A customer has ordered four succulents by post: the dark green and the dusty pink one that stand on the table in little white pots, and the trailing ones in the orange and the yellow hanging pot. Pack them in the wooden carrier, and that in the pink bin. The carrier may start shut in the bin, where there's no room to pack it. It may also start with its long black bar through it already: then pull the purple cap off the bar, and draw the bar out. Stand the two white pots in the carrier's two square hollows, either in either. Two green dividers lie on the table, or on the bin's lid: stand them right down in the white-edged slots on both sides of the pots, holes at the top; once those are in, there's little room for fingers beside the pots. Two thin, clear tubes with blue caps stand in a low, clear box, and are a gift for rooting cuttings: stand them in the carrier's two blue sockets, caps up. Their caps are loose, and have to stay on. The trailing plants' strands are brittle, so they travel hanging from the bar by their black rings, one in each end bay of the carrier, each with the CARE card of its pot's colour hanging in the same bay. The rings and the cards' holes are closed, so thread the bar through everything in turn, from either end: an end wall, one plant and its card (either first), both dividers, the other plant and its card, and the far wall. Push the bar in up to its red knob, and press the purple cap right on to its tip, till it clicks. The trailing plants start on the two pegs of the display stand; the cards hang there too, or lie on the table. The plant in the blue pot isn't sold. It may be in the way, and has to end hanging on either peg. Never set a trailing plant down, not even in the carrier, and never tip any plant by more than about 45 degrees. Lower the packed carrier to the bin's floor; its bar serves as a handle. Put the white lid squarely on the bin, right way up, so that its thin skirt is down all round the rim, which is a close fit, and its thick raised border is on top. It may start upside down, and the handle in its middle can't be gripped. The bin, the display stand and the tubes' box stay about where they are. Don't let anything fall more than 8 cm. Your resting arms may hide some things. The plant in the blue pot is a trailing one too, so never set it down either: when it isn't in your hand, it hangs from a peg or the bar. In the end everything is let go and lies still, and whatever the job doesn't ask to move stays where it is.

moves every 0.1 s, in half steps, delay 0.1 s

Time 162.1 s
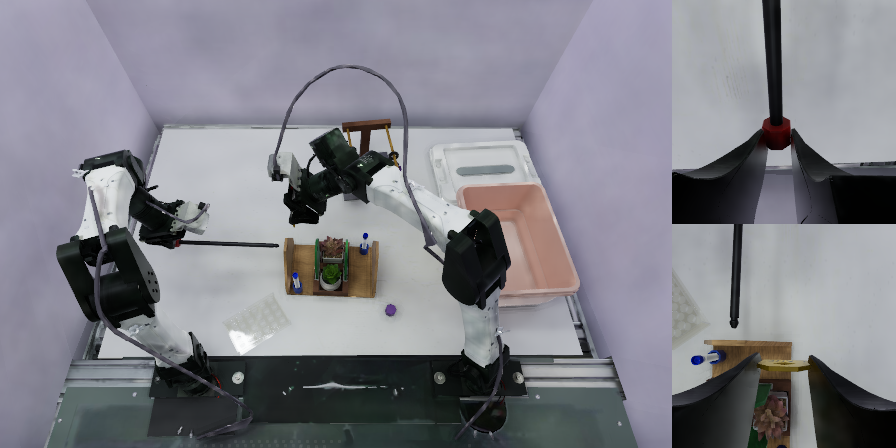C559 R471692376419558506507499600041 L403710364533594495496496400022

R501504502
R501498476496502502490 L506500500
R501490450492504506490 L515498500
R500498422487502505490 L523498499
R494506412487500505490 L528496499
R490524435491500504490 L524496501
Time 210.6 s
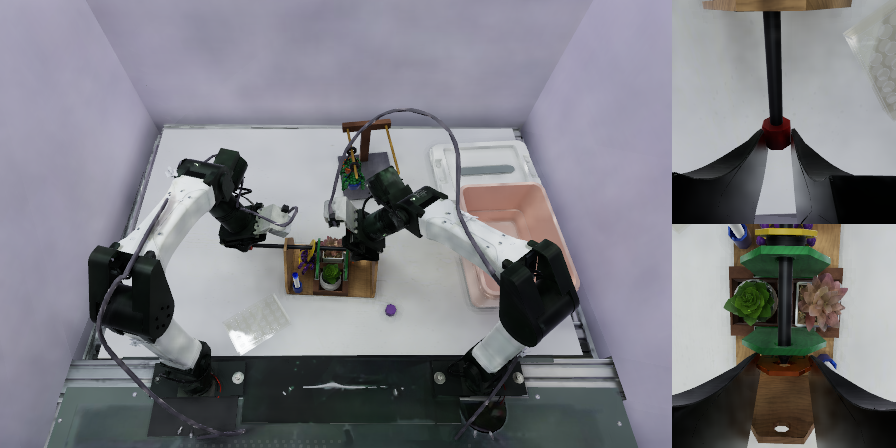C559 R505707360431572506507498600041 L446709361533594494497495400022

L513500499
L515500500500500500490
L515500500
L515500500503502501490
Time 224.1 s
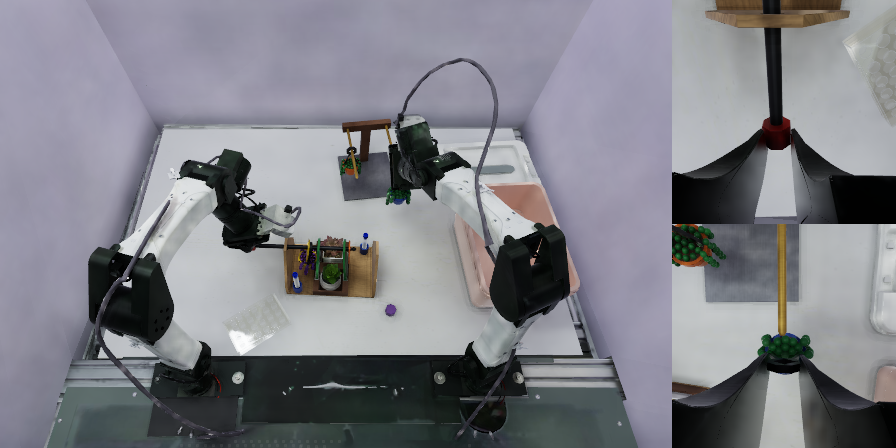C559 R538697402496570572600498507026 L448709361533594495497496400022

R494504516
R495506513
R495506513
R495506513
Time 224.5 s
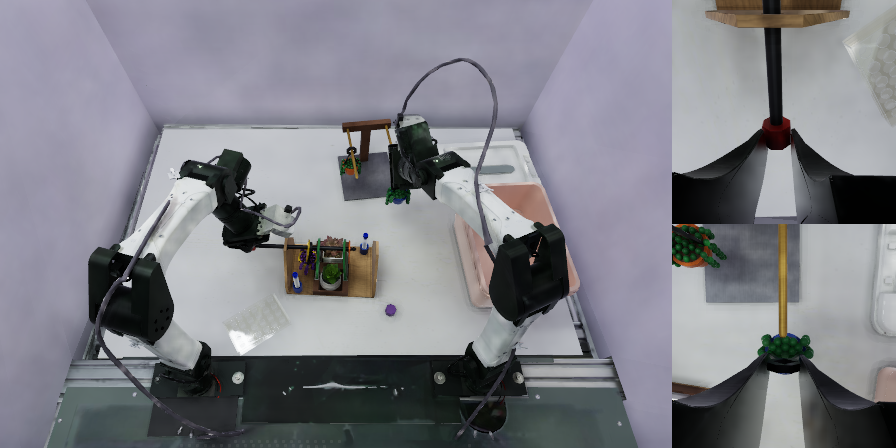C559 R537697403496569572600499508026 L448709361533594495497496400022

R496504510
R496502506
hold
hold
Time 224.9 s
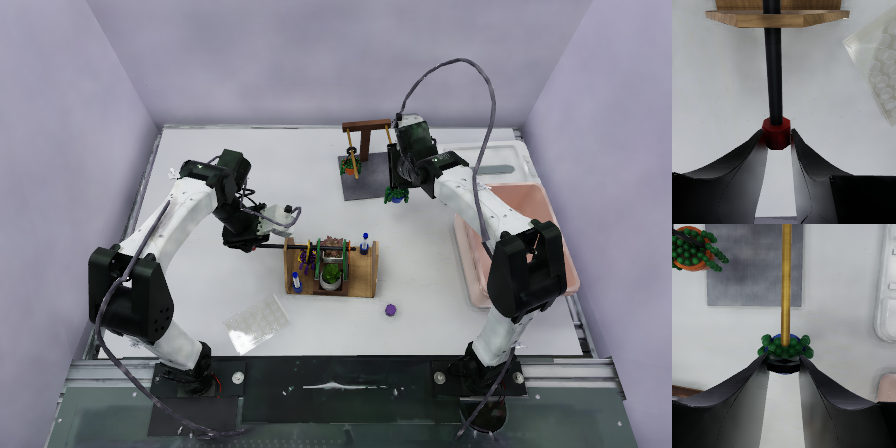C559 R537698404494569572600499509026 L448709361533594495497496400022

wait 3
R502502504
R500504511
R500504511502500499490
R501506513
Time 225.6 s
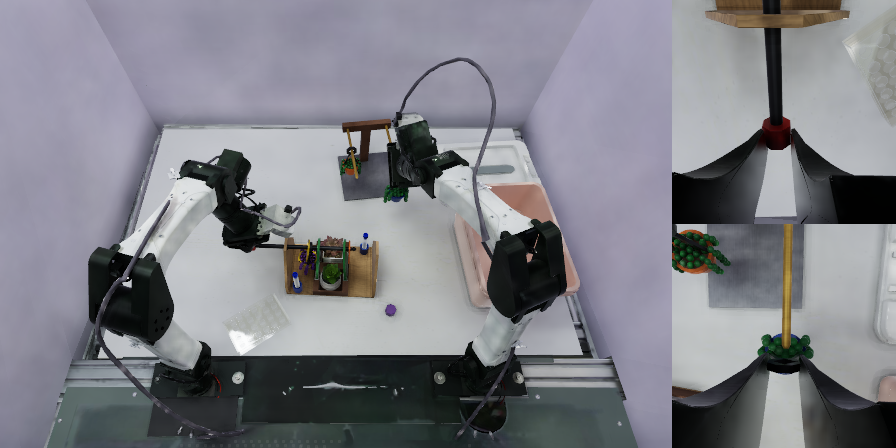C559 R537697405494569573600499509026 L448709361533594495497496400022

R500506511
R501504513
R500504515
R501502513
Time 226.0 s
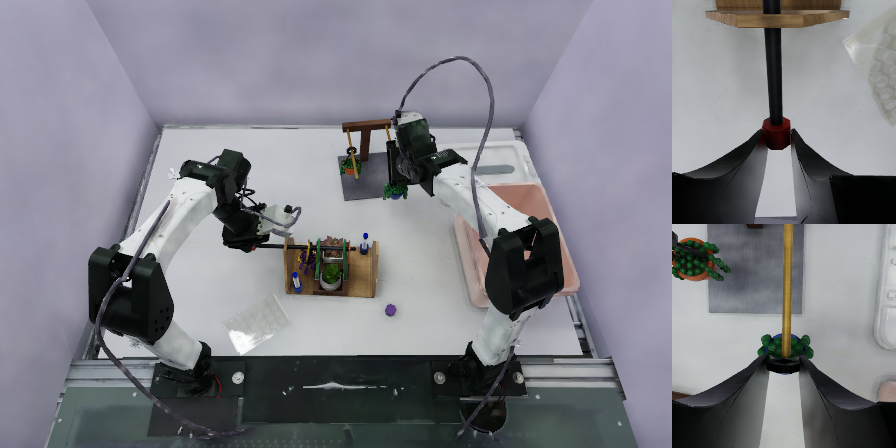C559 R536697407494568573600499509026 L448709361533594495497496400022

R502504506
R502506499
R501506497
R501506497
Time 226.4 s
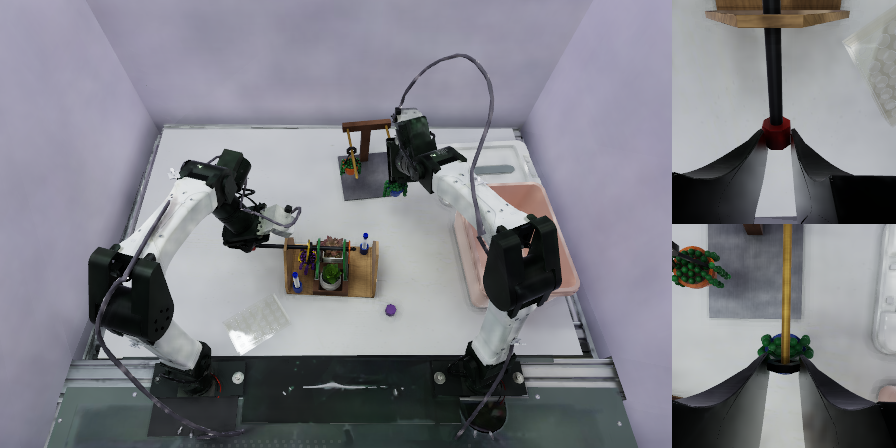C559 R536697408494568573600499509026 L448709361533594495497496400022

R501508497
R501506497
R501506497
R501506497
R501504497
R501504497
R501504497
R501502497
R501502497
R501502497
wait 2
R500504504
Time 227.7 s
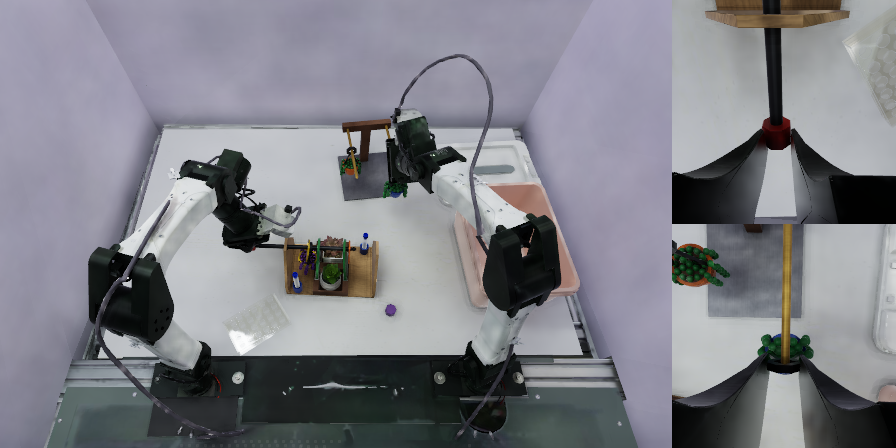C559 R536698408494568573600499509026 L448709361533594495497496400022

R500506511
R499506513
R499500518
R497498519
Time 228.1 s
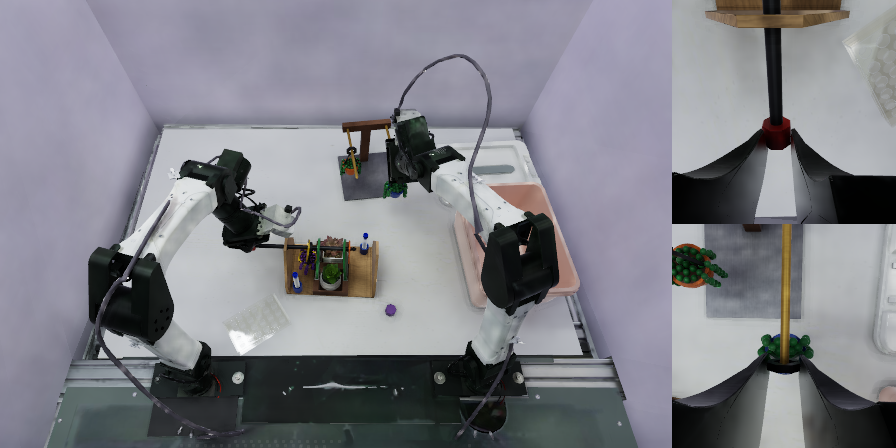C559 R536699409494569572600499509026 L448709361533594495497496400022

R498498516
R498498516
R498498516
R498498516
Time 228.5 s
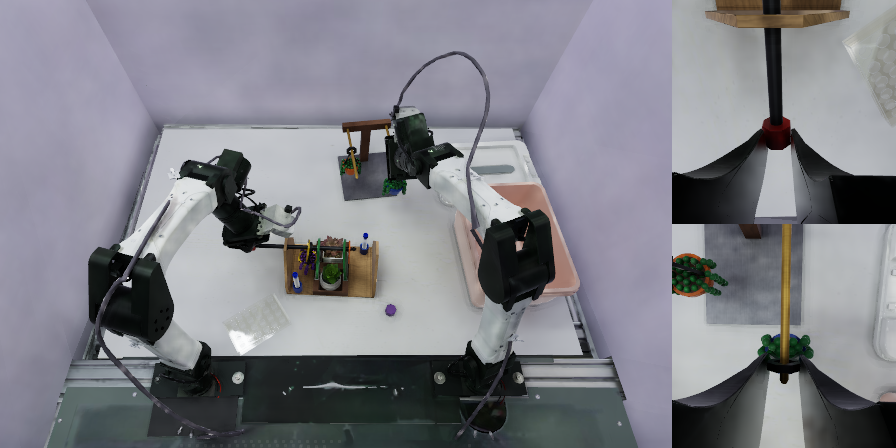C559 R536699412494568573600499509026 L448709361533594495497496400022

R498496512
R500498504
hold
hold
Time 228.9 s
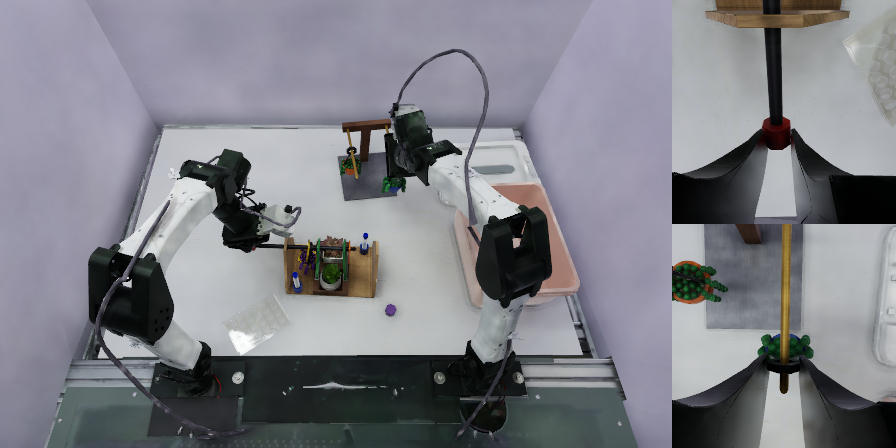C559 R536699413494568573600499509026 L448709361533594495497496400022

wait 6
R501498502500500500525
R501498502500500500525
R500498500500500500524
R499504498
R500506496
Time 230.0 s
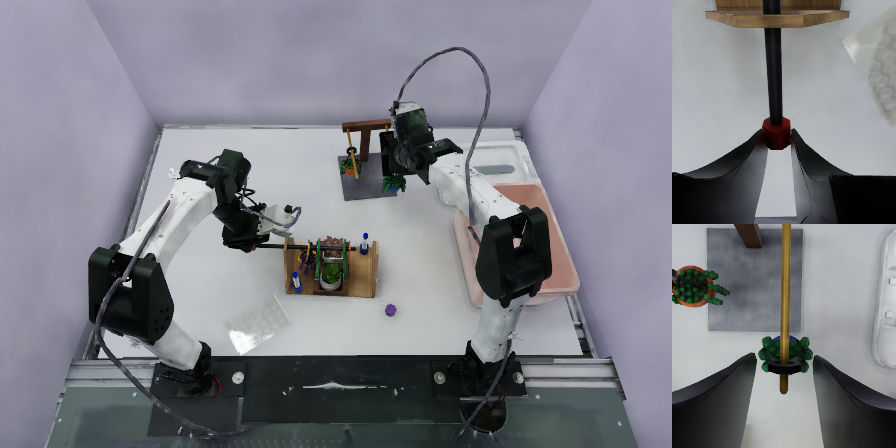C559 R536698413494568573600499509049 L448709361533594495497496400022

R500506496
R500506496
R501506497
R500506496
R499506498
R499506498
R499506498
R499504498
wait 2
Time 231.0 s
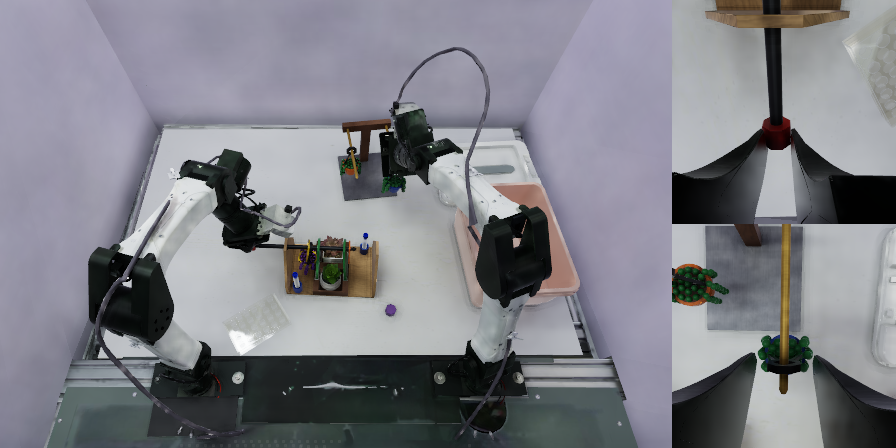C559 R536698413494568573600499509049 L448709361533594495497496400022

R499472481
R497442462502498499500
R496418454
R497386456508502503500
R461382490515504505500
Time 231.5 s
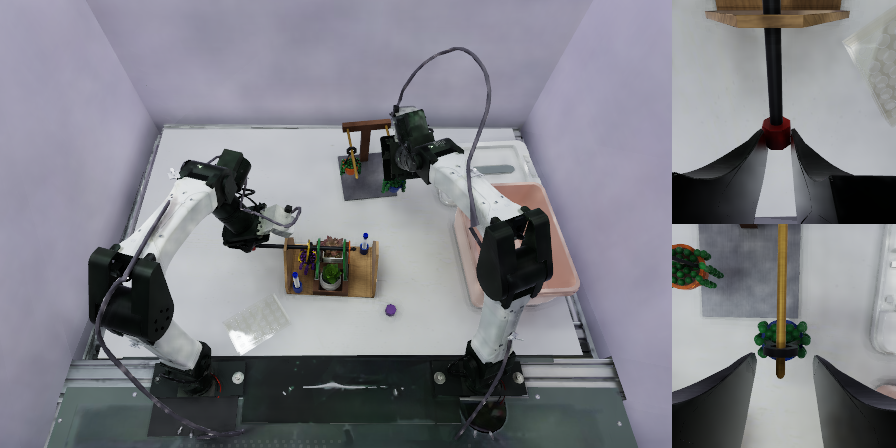C559 R537696409495572569599497510049 L448709361533594495497496400022

R432400524517506504500
R402436545517508504500
R387480556512508502500
R392514553509508501500
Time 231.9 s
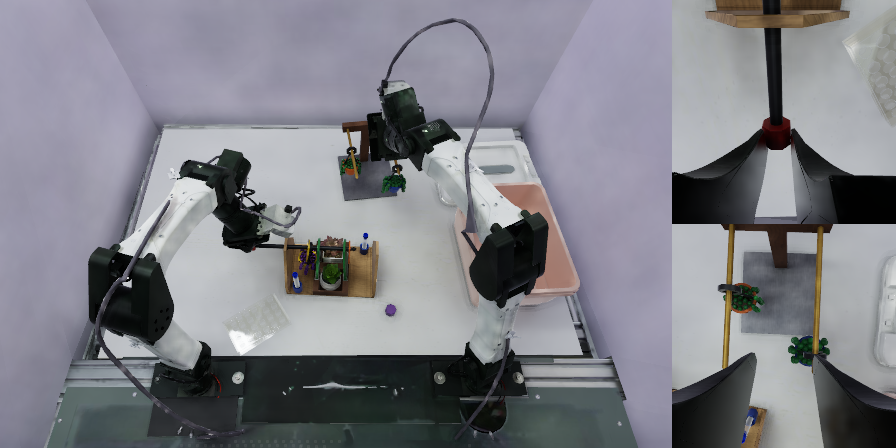C559 R525682414491564576599500512049 L448709361533594495497496400022

R401514554514508503500
R438522539512510504500
R466530527510510502500
R487514521510510502500
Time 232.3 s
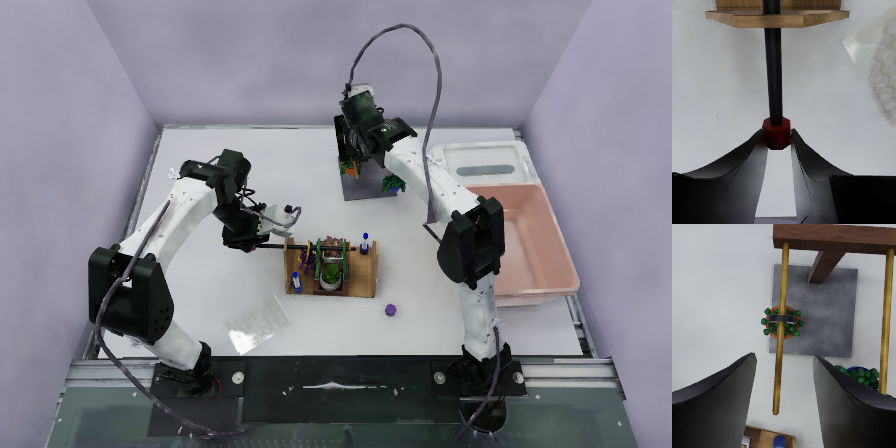C559 R509690420491564576599498513049 L448709361533594495497496400022

R496504517510510502500
R496498512508508503500
R498496510508508503500
R499496507505508502500
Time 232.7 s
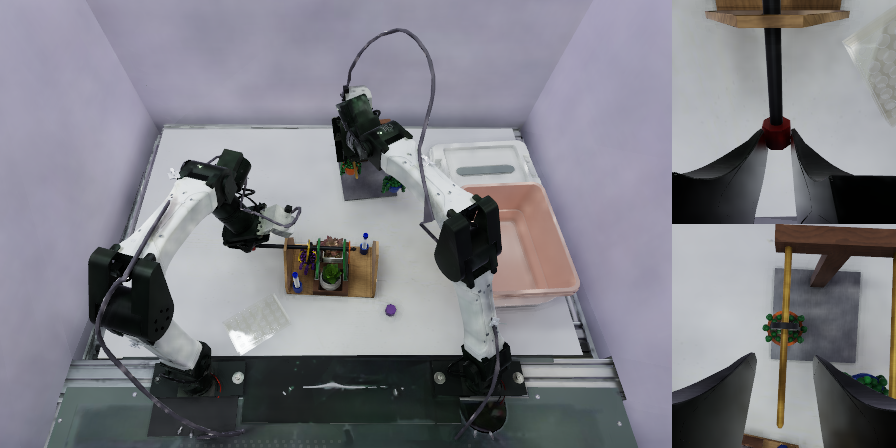C559 R509691421492563577599498512049 L448709361533594495497496400022

R499496507505508502500
R498496505505506502500
R497496503
R496498502
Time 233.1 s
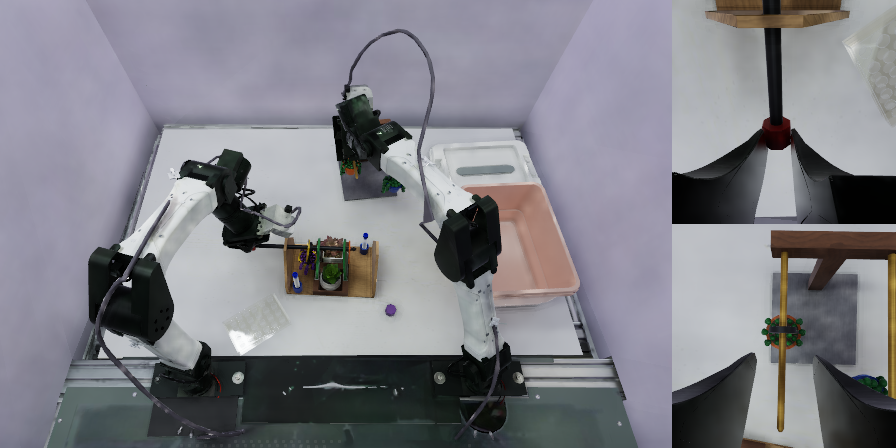C559 R509691422494562578600498509049 L448709361533594495497496400022

hold
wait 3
R502508510
R505516522
R505518522
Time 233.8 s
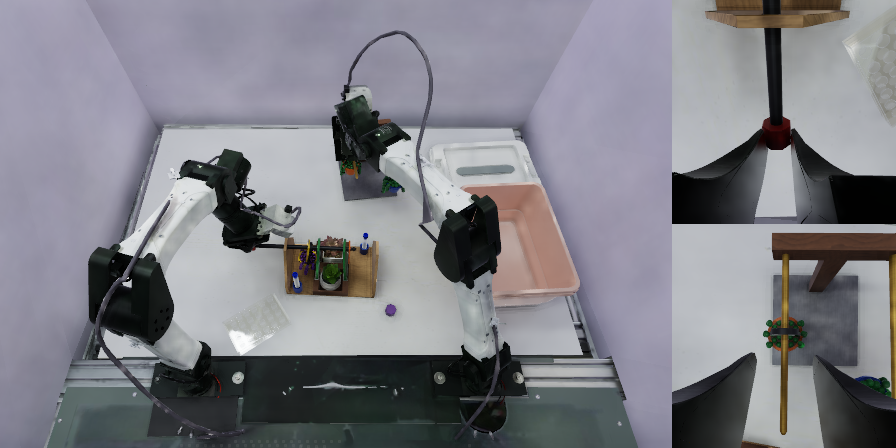C559 R509691422494561579600499508049 L448709361534594495497496400022

R502524525
R499518524
R500510526
R501502523
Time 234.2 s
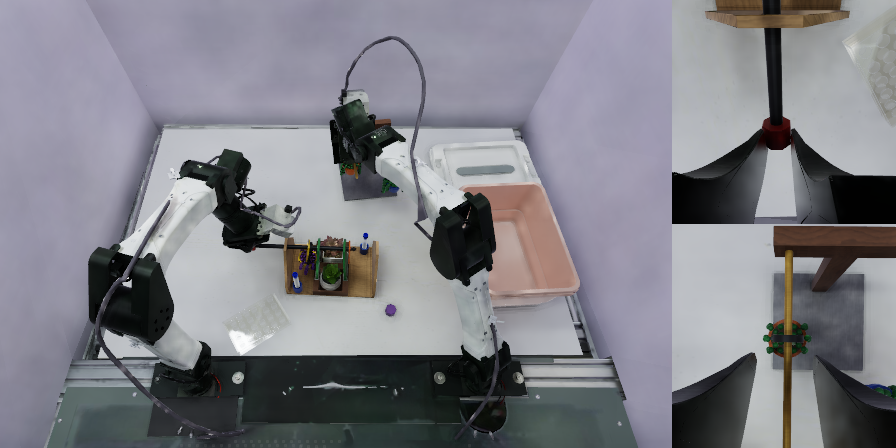C559 R508697424495562578600498508049 L448709361534594495497496400022

R504498524
R504494524
R503494527
R503498527
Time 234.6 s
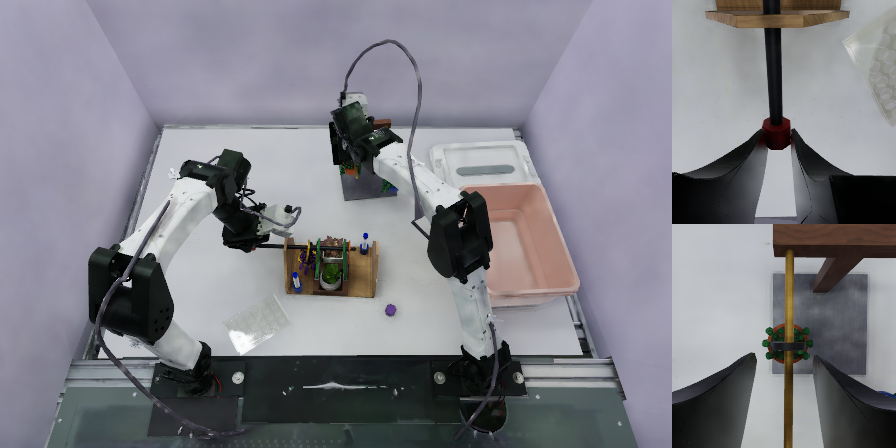C559 R508699425495562578600498508049 L448709361534594495497496400022

R504498524
R504494520
R502488516
R502484514
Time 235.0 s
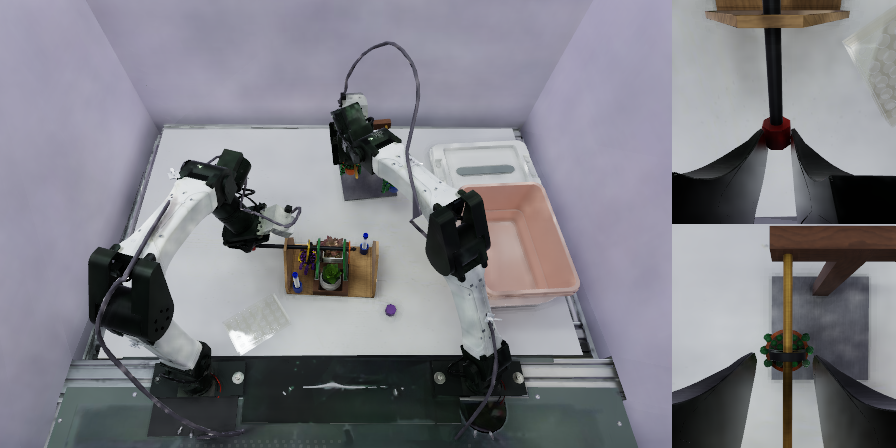C559 R508701426496562578600498507049 L448709361534594495497496400022

R502486514
R503488512
R503494507
hold
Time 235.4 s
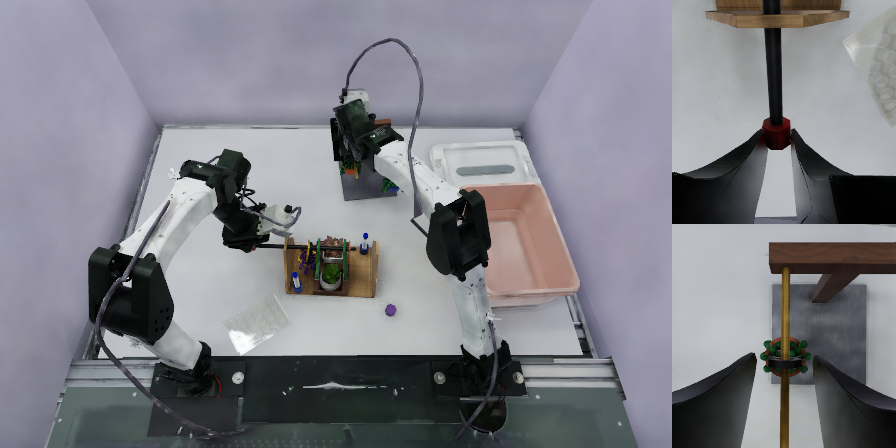C559 R508699428494561579600499508049 L448709361534594495497496400022

hold
R497502497
hold
hold
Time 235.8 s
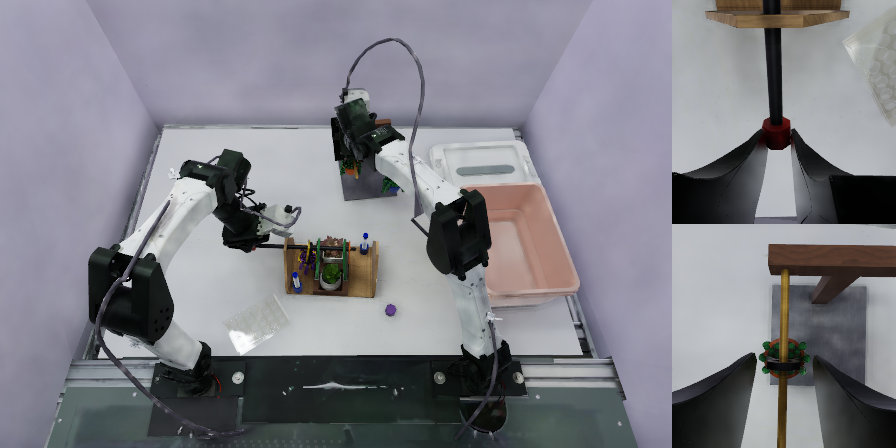C559 R508699428493561579600499509049 L448709361534594495497496400022

hold
R499500498498502501460
R499500498498502501460
R499500498498502501461
R503504497497502499475
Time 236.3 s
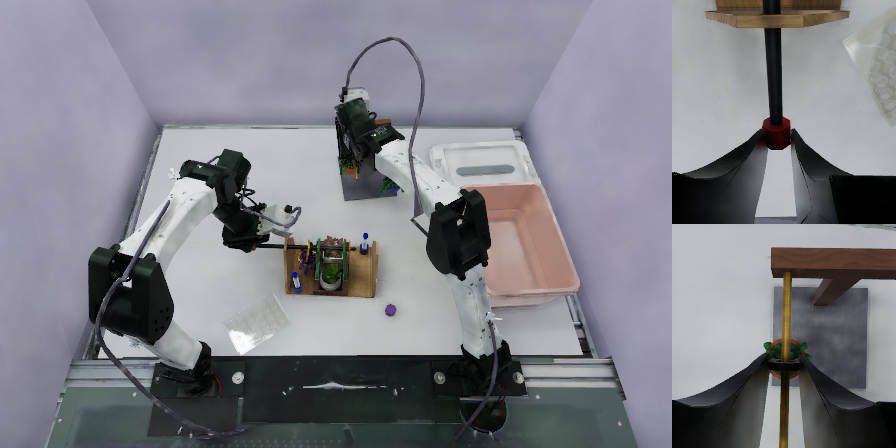C559 R508698429493561579600499509026 L448709361534594495497496400022

R503502497497502499475
R503502497497502499475
hold
hold
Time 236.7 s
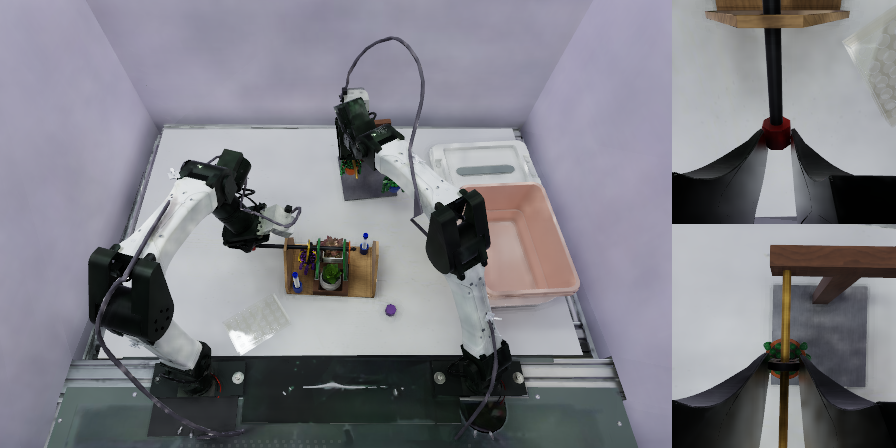C559 R508699428493562579600499509026 L448709361534594495497496400022

hold
hold
R498490486504500500490
R495482472507500501490
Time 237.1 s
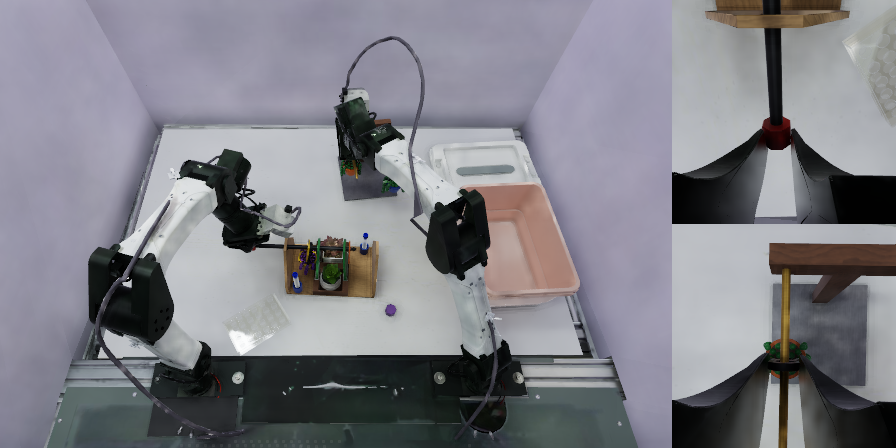C559 R508699428493562578600499509026 L448709361534594495497496400022

R500482448507500501490
R507484428
R510484409
R511486407
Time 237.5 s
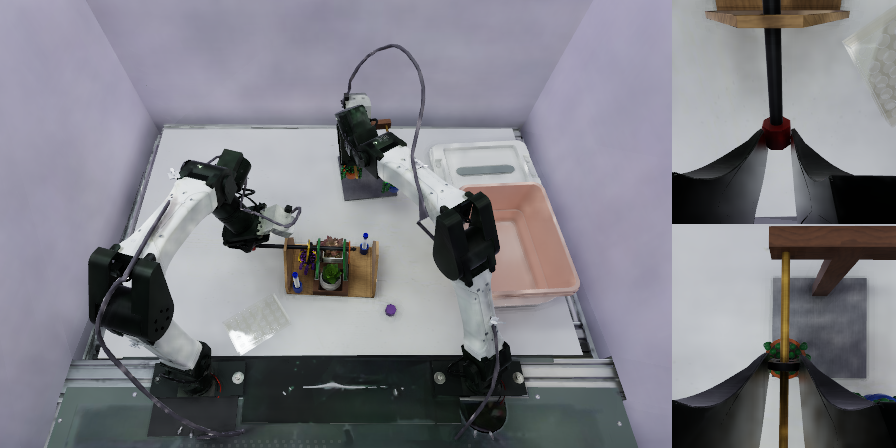C559 R509698423494560580600499508026 L448709361534594495497496400022

R510486409501500502490
R511488411
R511488411
R511488411
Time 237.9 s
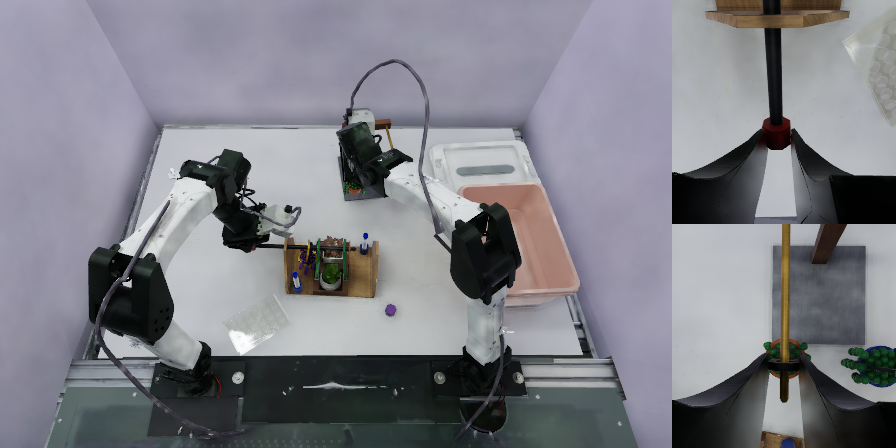C559 R510698410494561579600499509026 L448709361534594495497496400022

R515480407497500499490
R522472402493500494490
R525430399493500494490
R532392396498500494490
